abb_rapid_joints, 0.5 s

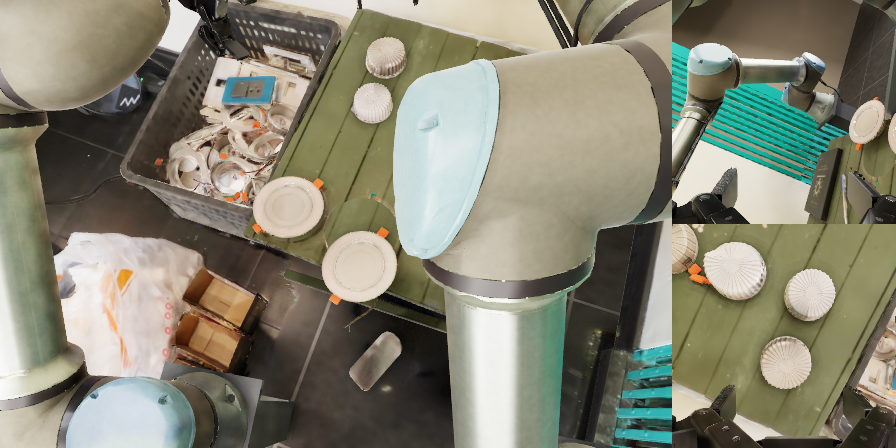R joints 107 -46 55 -100 -91 4, 706 86 149, -1 -1 -100, -24 97 -1, 87. L joints 96 -36 49 -16 -136 66, 547 269 235, -61 -79 -4, -29 27 -92, 87. Camera 77 3 765, 34 15 -93, 18 -98 -9
T_ROB_R: MoveAbsJ [107.5,-45.8,55.5,-99.7,-91.0,4.4], vmax, fine, tool0;
T_ROB_R: g_MoveTo 87.2;
T_ROB_L: MoveAbsJ [96.2,-36.2,49.2,-15.9,-136.3,65.8], vmax, fine, tool0;
T_ROB_L: g_MoveTo 87.3;

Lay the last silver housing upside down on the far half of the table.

Stop;
